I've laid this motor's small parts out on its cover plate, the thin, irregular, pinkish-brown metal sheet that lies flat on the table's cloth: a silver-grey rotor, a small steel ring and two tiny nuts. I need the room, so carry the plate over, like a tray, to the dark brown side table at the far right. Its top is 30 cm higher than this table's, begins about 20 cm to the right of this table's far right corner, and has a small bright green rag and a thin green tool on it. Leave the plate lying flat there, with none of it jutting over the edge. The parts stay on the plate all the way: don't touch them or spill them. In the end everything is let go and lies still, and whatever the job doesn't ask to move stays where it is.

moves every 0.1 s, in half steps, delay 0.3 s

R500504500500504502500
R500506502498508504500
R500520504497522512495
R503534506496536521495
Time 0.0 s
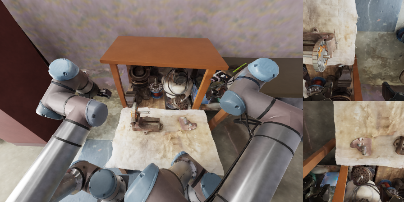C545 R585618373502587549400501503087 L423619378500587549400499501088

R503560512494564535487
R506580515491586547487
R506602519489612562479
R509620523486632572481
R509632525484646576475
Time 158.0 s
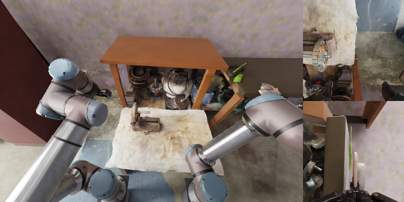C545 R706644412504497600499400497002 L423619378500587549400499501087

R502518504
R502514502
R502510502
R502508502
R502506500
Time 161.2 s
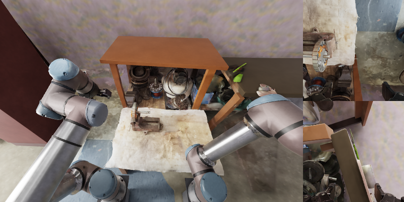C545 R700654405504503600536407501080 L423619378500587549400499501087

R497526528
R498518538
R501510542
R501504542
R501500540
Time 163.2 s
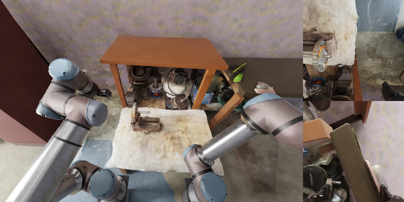C545 R700658418504504600537407502088 L423619378500587549400499501087

R534498514494498446500
R525500521496498462500
R514506521497498476500
R506512517499498488500
R503512512499500494500
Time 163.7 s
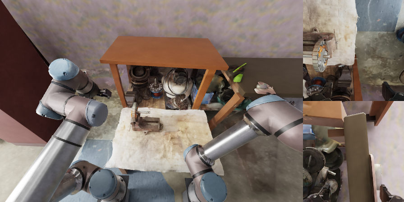C545 R706657418504506600506400506088 L423619378500587549400499501087

R501512508
R500510504
R498506502
R498506502
R498504502
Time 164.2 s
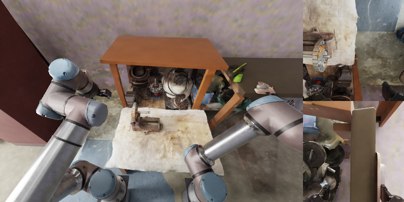C545 R707658420504507600500400507088 L423619378500587549400499501087

R498504502
R498504502
hold
hold
hold
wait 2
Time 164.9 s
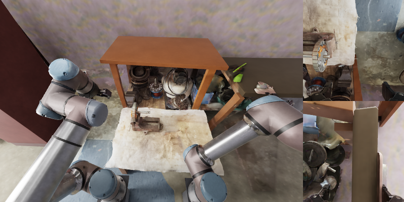C545 R707659420504507600500400507088 L423619378500587549400499501087

hold
R500502500
hold
hold
hold
hold
R500502498
R500504498
R500504498
R500504498
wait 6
R500504502
R500502504
R501502508
R501502512
R500502514
R500502516
R500502514
R500502514
R500502516
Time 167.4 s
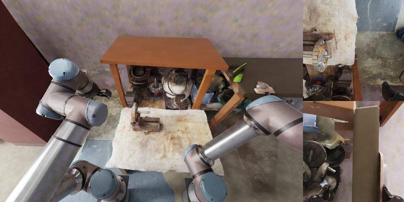C545 R707659421504507600500400507088 L423619378500587549400499501087

R502502516
R502502514
R502502516
R502502514
R501502512
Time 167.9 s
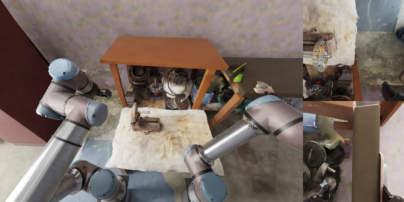C545 R707659423504507600500400507088 L423619378500587549400499501087

R501502510
R501502510
R501500510
R501500510
R501500510
